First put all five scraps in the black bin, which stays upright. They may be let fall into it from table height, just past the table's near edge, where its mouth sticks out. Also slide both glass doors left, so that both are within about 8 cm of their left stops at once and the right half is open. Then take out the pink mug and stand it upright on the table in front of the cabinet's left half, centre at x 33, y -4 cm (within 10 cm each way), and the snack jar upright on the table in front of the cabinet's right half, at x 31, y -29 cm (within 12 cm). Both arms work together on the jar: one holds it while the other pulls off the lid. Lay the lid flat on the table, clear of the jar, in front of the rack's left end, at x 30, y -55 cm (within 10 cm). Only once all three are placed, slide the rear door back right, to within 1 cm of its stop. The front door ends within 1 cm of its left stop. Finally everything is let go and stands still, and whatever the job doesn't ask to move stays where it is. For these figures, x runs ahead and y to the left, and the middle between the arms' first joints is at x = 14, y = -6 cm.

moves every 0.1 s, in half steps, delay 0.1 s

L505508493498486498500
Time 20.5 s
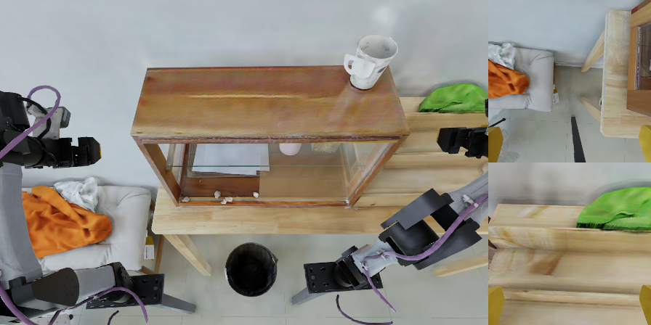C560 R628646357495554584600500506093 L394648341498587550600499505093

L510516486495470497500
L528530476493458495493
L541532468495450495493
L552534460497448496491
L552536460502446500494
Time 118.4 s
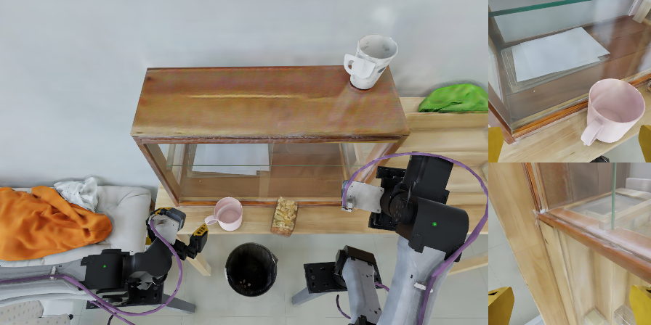C560 R571657318509584553515446583079 L458684314542535584590501455092

hold
hold
hold
hold
hold
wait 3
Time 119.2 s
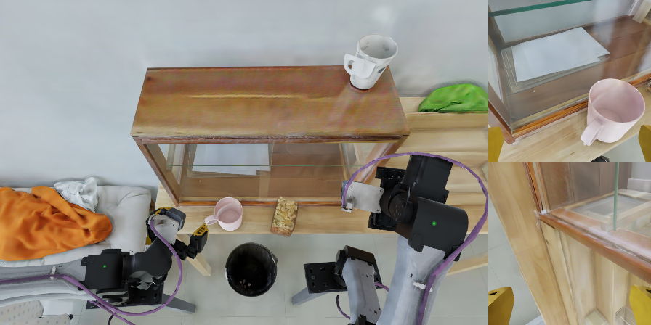C560 R571658318509585553515447583079 L458684314542535584590501455092

hold
hold
hold
hold
hold
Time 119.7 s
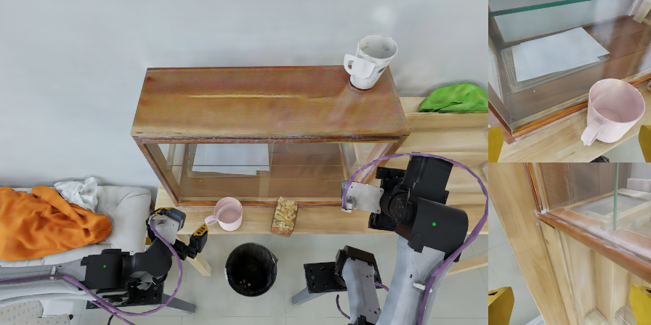C560 R571658318509585553515447583079 L458684314542535584590501455092

hold
hold
hold
hold
hold
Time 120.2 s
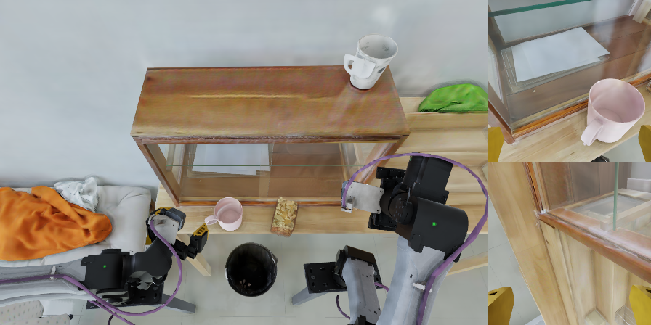C560 R571658318509585553515447583079 L458684314542535584590501455092

done
